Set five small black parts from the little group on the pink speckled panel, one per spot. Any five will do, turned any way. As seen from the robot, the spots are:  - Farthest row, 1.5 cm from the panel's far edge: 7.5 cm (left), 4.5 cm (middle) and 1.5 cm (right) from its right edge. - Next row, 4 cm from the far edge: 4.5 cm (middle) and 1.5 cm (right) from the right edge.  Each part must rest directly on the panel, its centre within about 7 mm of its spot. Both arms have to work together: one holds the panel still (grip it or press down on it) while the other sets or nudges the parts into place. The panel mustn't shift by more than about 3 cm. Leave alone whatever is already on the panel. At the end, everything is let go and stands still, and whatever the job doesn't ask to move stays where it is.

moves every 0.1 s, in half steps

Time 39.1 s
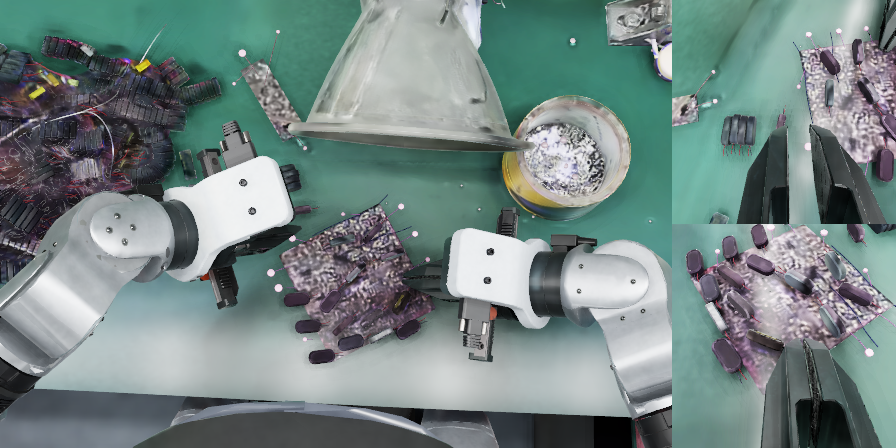C578 R519675278419557511512499599000e565639227 L495669289568569524531502405011e436636243

R502506498 L478506530
R502506496 L487510519
R502506498 L495512512
R502506496 L499508508
R502506496 L500504504
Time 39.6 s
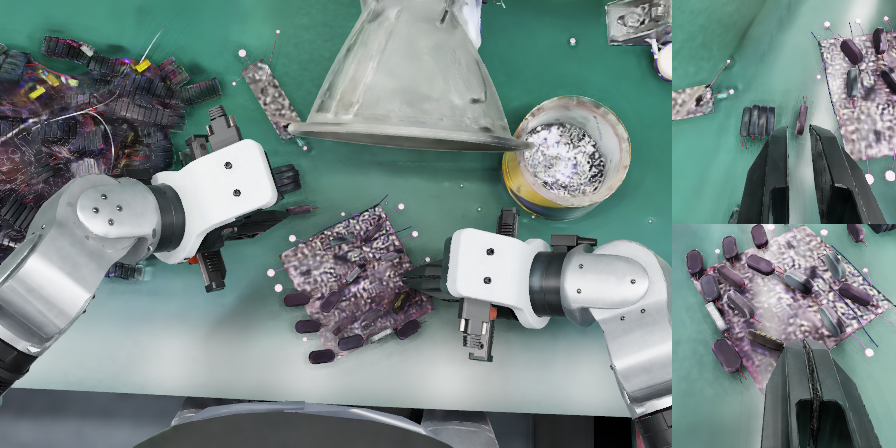C578 R519675278419557511512499599000e565639227 L494671291569568523531500405011e436635244

R502506498
R502506498
R502506496
R502506496
R502506498
R502506498
R502506496
R502506496
R502506498
R502506496
R502506496
R502506498 L506508500500514500500
R502506496 L512518499500526500500
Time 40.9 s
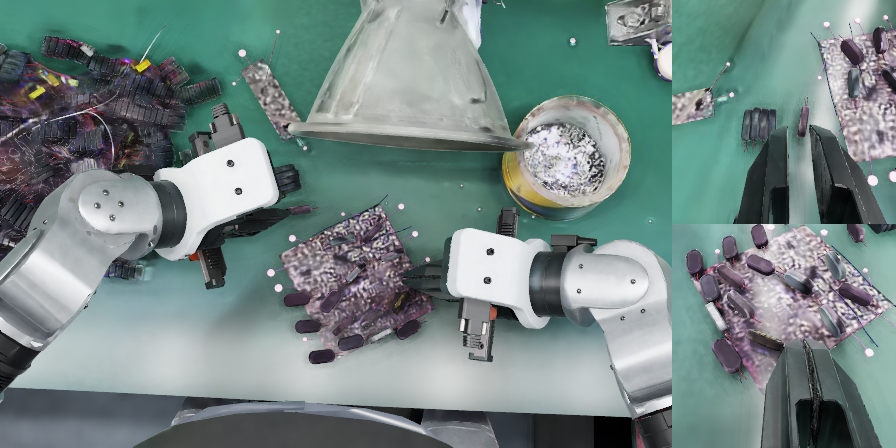C578 R519675278419557511512499599000e565639227 L494672292570568520527501404011e437635245

R502506496 L510524499500520500500
R502506498 L506524498498510502500
R502506498 L504516498
R502506496 L502510498
R502506496 L500504500
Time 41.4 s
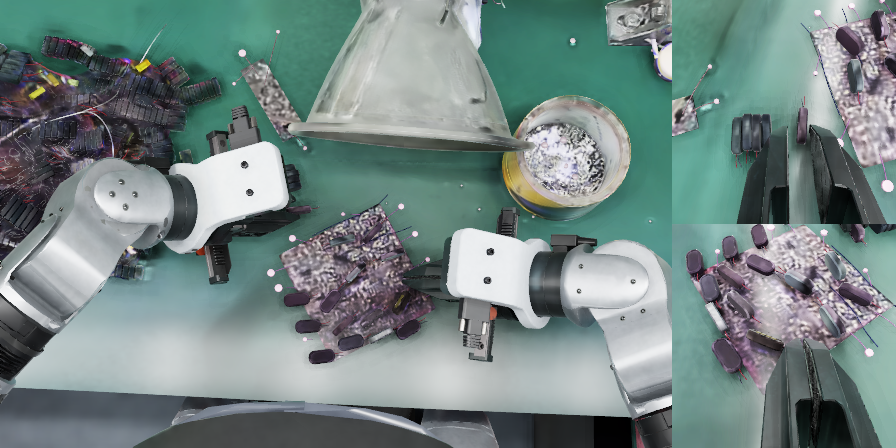C578 R519675278419557511512499599000e565639227 L496676291571569515520501402011e438635247

R502506498 L500502500
R502506498 L500502500500500500489
R502506496 L500500500500500498489
R502506496
R502506498
